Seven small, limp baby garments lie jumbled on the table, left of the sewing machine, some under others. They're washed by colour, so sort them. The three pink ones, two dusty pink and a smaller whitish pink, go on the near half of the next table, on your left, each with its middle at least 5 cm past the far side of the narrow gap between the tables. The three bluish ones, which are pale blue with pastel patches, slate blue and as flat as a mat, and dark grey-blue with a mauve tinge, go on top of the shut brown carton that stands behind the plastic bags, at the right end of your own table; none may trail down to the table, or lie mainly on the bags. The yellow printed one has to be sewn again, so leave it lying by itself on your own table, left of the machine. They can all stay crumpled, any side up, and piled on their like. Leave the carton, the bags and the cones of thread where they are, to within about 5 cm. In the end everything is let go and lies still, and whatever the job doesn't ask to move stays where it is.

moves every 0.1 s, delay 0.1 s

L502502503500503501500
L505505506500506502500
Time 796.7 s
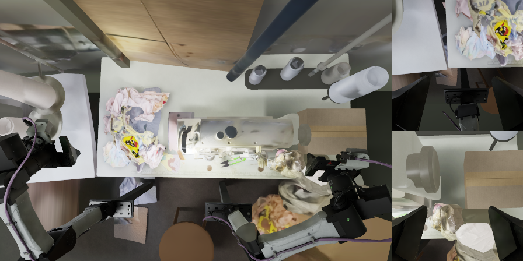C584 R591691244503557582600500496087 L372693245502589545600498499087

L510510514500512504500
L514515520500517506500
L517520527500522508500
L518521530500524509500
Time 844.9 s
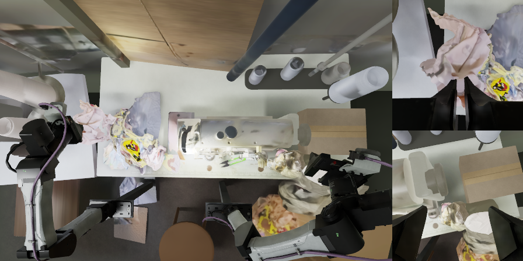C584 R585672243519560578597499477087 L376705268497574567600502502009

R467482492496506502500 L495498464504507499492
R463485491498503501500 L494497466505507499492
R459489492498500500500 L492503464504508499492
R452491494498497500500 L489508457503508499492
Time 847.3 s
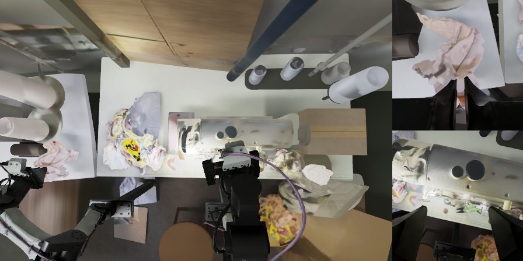C584 R509664242482565574597502522087 L329723229502568573600503494009

R475497493502497499500 L502534510499503496492
R476497493502497499500 L505530509499503497492
R474497494502496498500 L509527507498502497492
R465497493502493499500 L513532506496502495492
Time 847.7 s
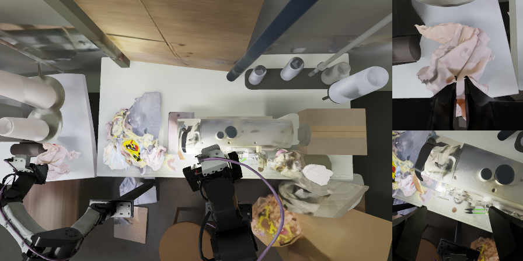C584 R496664239473565571594502534087 L324731232502567574600506492009

R475496497503496499500 L516531503494501493492
R475497500503497499500 L518531499493500492492
R471498502503496499500 L520530495492500491492
R462499502503493499500 L522531493491500490492
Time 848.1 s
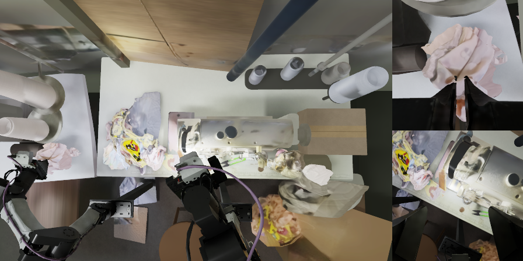C584 R485665235465566567589501545087 L322734236500565576599510491009

R471497506503496500500 L522531492491500489492
R470497508504496501500 L523533491490499489492
R467498508505495501500 L524534490489499489492
R458498505505492502500 L525536490489500489492
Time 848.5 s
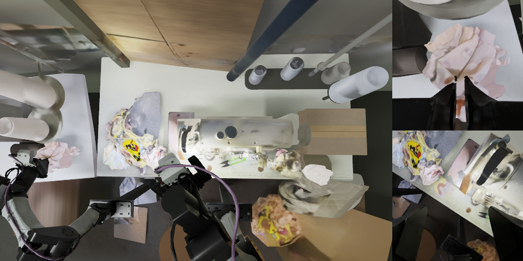C584 R474667232459568561583500555087 L321736237500565576599511491009

R466499507505495502500 L524535489489500489492
R466505510504496501500 L524537488488500489492
R464510510503496500500 L525539488488500490492
R458514509503494500500 L525541488487500490492
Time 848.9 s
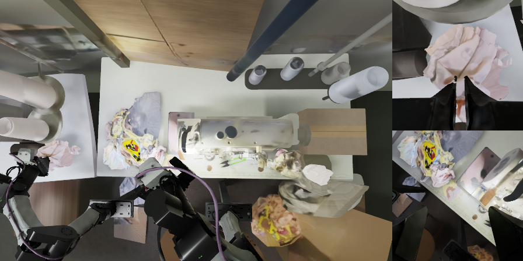C584 R463669230452567556576501565087 L321737239500564577599510492009

R465511510503495500500 L525540486487500490492
R465512510503495501500 L524538484486500489540
R462512509503494501500 L525537482486500490540
R456516507503492501500 L525534482487500490532
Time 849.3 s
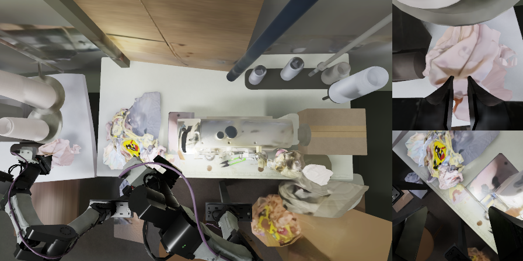C584 R453674230448569551571500571087 L321741239500566575599510492032

R461514507503493501500 L523521487491501492500
R461516508503493501500 L521514490493502493500
R460516507503492501500 L519511491495501493500
R455519506502490501500 L515508493496501494500
